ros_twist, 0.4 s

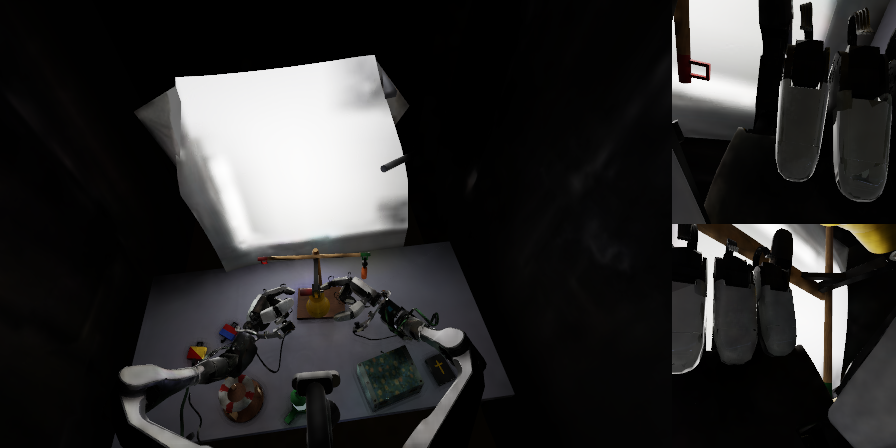R 480 -40 159, -26 83 50, -96 -29 -2, 87, tips 39 124 69, 40 8 78, 27 72 3, 40 72 -13, 54 69 -27. L 471 81 228, 32 -74 59, 86 -4 -51, 39, tips 29 -96 68, 27 -31 71, 28 -67 7, 43 -64 -4, 59 -60 -15. Camera -71 -33 1175, 65 -4 -76, -9 -100 -3

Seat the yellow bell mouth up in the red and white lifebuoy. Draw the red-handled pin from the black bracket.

right_twist: {linear: {x: 0.000, y: 0.000, z: 0.000}, angular: {x: 0.00, y: 0.00, z: 0.00}}
right_gripper: {position: 0.093}
right_thumb: {thumb_x: 0.000, thumb_y: 0.000, thumb_z: 0.000}
right_index: {index_x: 0.000, index_y: 0.000, index_z: 0.000}
right_middle: {middle_x: 0.000, middle_y: 0.000, middle_z: 0.000}
right_ring: {ring_x: 0.000, ring_y: 0.000, ring_z: 0.000}
right_little: {little_x: 0.000, little_y: 0.000, little_z: 0.000}
left_twist: {linear: {x: 0.010, y: -0.010, z: 0.038}, angular: {x: 0.20, y: -0.63, z: -0.06}}
left_gripper: {position: 0.045}
left_thumb: {thumb_x: 0.000, thumb_y: 0.000, thumb_z: 0.000}
left_index: {index_x: 0.000, index_y: 0.000, index_z: 0.000}
left_middle: {middle_x: 0.000, middle_y: 0.000, middle_z: 0.000}
left_ring: {ring_x: 0.000, ring_y: 0.000, ring_z: 0.000}
left_little: {little_x: 0.000, little_y: 0.000, little_z: 0.000}
